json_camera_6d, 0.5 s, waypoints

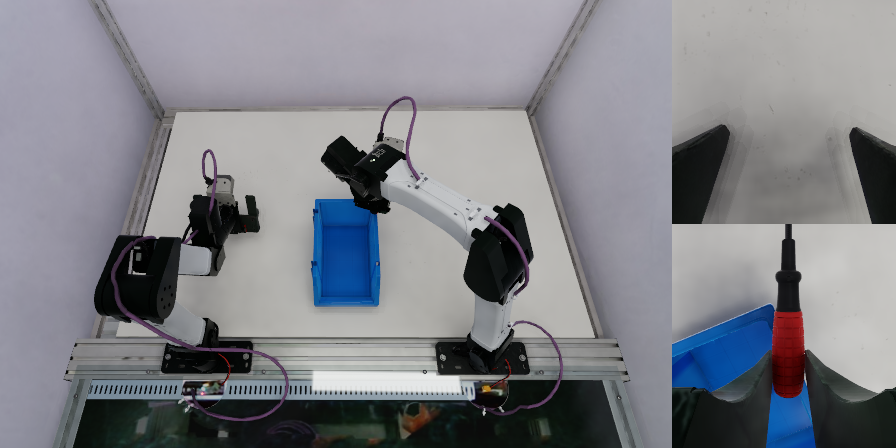R 95 -50 930, 26 -7 96, 93 28 -23, 22. L -253 -37 1062, 12 -60 79, 99 5 -11, 87. Camera 939, -1 -49 -87
{"right": {"position": [0.095, -0.050, 0.930], "rotation": [0.252, -0.958, -0.139, 0.931, 0.279, -0.233], "gripper": 0.022}, "left": {"position": [-0.253, -0.037, 1.062], "rotation": [-0.021, -0.800, -0.600, 0.993, 0.054, -0.107], "gripper": 0.087}}

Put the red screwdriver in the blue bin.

{"right": {"position": [0.033, 0.047, 0.869], "rotation": [0.027, -0.993, -0.111, 0.998, 0.033, -0.052], "gripper": 0.000}, "left": {"position": [-0.253, -0.037, 1.062], "rotation": [-0.021, -0.799, -0.601, 0.993, 0.054, -0.107], "gripper": 0.087}}
